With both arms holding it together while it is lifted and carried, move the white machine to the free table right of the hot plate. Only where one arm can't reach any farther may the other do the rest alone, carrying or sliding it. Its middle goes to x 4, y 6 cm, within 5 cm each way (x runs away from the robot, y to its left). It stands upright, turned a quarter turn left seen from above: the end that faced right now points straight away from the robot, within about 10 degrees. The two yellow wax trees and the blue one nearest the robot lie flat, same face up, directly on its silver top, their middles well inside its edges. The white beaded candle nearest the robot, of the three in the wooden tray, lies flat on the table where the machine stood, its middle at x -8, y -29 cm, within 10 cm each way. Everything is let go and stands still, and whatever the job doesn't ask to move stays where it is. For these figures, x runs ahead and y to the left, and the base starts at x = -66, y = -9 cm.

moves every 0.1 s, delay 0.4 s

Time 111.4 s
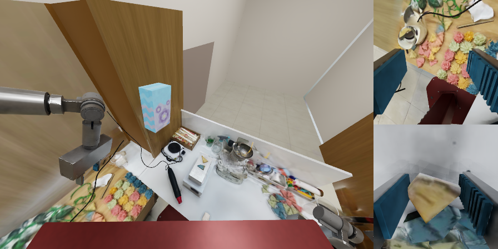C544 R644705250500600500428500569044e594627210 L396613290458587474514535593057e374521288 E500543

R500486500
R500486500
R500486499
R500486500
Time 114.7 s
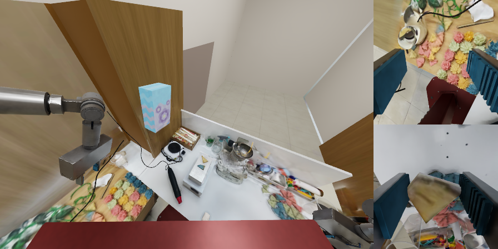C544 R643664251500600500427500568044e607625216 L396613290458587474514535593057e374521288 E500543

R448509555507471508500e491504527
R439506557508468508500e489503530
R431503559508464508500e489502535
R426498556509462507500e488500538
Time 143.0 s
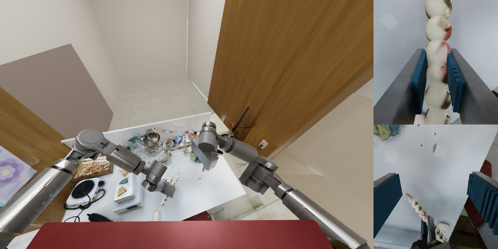C544 R522648316500600500553500415061e575595291 L480688297519595523590493458017e423572300 E500543

L509508499504508500490e500515493
L506505500503504500490e500509496
L503502499e501504498
hold
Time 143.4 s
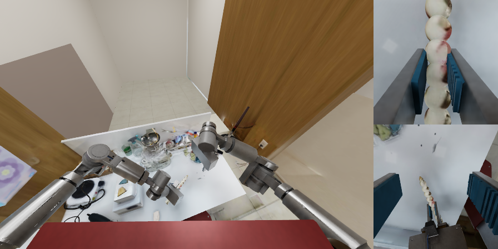C544 R522647316500600500553500415061e575595291 L489695298527592530577498437017e423586296 E500543

hold
hold
hold
L500505500
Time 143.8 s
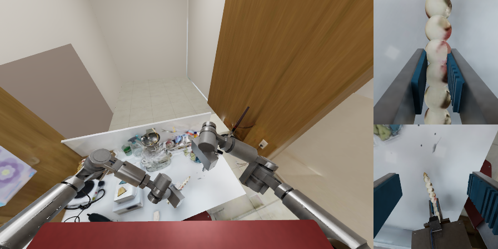C544 R522647316500600500553500415061e575595291 L491697298528591531574501432017e423590294 E500543

L500511501
L500514500
L500514499
L500507499
L500507499e496509495
L500512499e496512493
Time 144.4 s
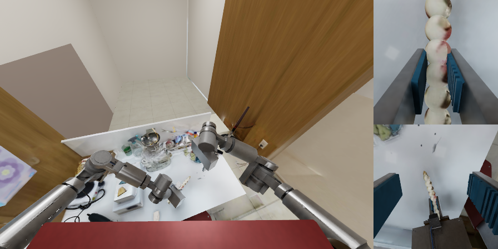C544 R522647316500600500553500415061e575595291 L491700298528590532574500433017e423591293 E500543

L500514499
L500514499
L501513499
L500513500
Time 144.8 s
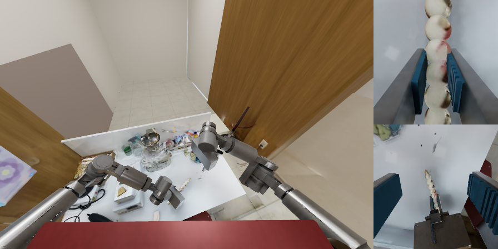C544 R522647316500600500553500415061e575595291 L491705298528591532573501432017e423595291 E500543

L500507500500500500523
L500501499500500500523
L500500499500500500508
hold
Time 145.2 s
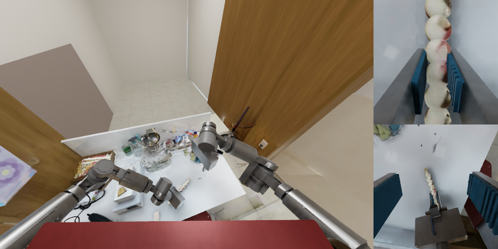C544 R522647316500600500553500415061e575595291 L491711298528590532574500433017e424599288 E500543

hold
hold
L500494500
L500488500
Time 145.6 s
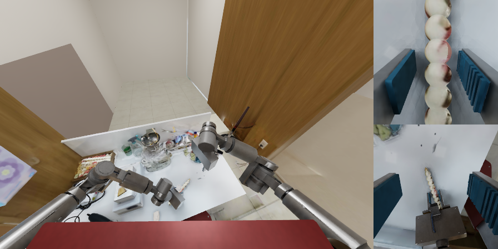C544 R522647316500600500553500415061e575595291 L491712298528590532574501433039e424600288 E500543

L501486500
L500485501
L500486501e492496504
L500487501500500500512e492497504
L499486500499500500512
L499486500
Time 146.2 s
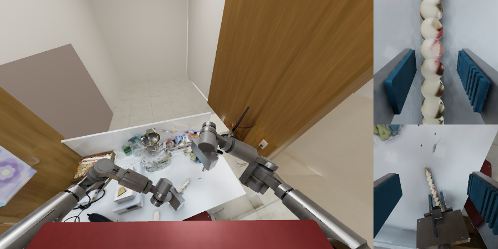C544 R522647316500600500553500415061e575595291 L491708296529591531573500431039e423598289 E500543

L500486501
L500486500
L500492500
L500492501
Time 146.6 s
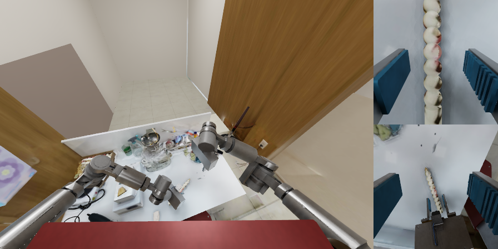C544 R522647316500600500553500415061e575595291 L491702296529591530573500432051e421595291 E500543

L500488501
L500486501
L499486500e494496503
L500485500e494496502
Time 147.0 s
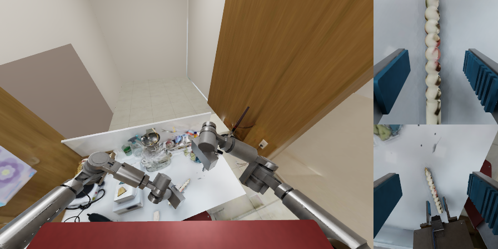C544 R522647316500600500553500415061e575595291 L492697296529591530573500432051e420592293 E500543

L500492500
L500498501
hold
hold
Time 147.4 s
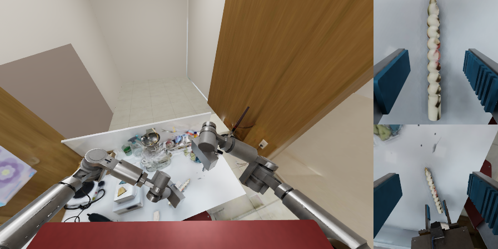C544 R522647316500600500553500415061e575595291 L491692297529591530573500432051e419590294 E500543

hold
hold
hold
hold
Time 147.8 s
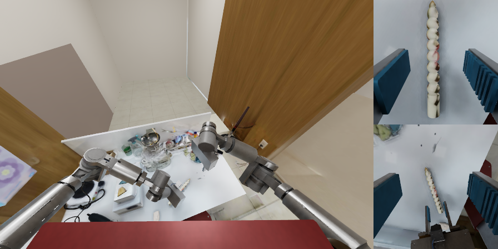C544 R522647316500600500553500415061e575595291 L492690297529591530573499432051e418590295 E500543

hold
hold
hold
hold
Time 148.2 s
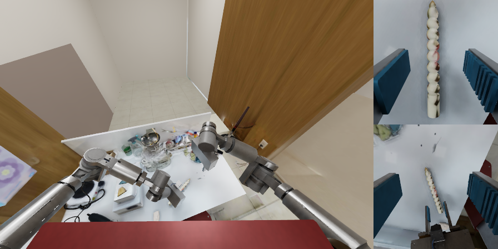C544 R522647316500600500553500415061e575595291 L492690297529591530573499432051e418590295 E500543

hold
hold
hold
hold
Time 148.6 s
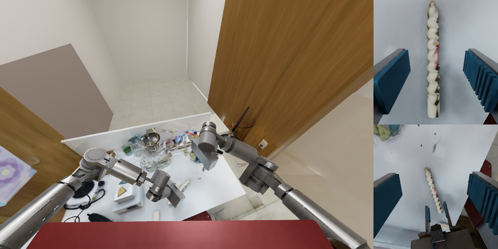C544 R522647316500600500553500415061e575595291 L492690297529591530573499432051e418590295 E500543

done
